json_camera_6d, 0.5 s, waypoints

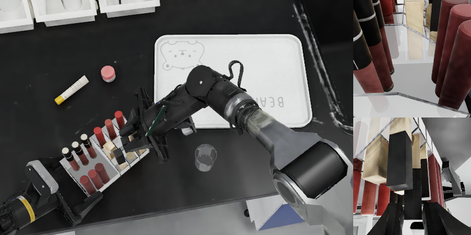R -98 44 912, -71 48 51, 33 87 -36, 16. L -210 133 973, 68 -38 62, 66 68 -32, 93. Camera 968, 0 -41 -91
{"right": {"position": [-0.098, 0.044, 0.912], "rotation": [0.619, 0.086, 0.781, 0.329, 0.875, -0.356], "gripper": 0.016}, "left": {"position": [-0.210, 0.133, 0.973], "rotation": [0.305, -0.630, -0.714, 0.663, 0.679, -0.316], "gripper": 0.093}}

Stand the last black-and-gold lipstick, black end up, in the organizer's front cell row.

{"right": {"position": [-0.097, 0.050, 0.924], "rotation": [0.606, 0.083, 0.791, 0.319, 0.885, -0.338], "gripper": 0.001}, "left": {"position": [-0.210, 0.133, 0.973], "rotation": [0.304, -0.630, -0.714, 0.663, 0.679, -0.316], "gripper": 0.086}}
